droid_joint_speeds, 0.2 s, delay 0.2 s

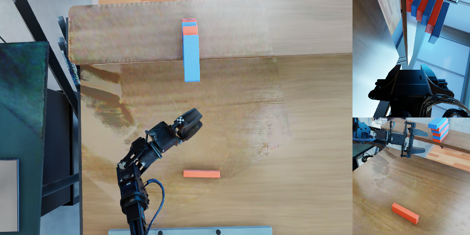R joints 22 18 26 -92 71 26, 378 -11 191, 59 -78 -19, 35 4 94, 41. Camera 352 1 845, 5 4 -100, 0 -100 -4

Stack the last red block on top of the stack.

[0.10, -0.10, 0.23, 0.44, -0.02, -0.56, 0.28]
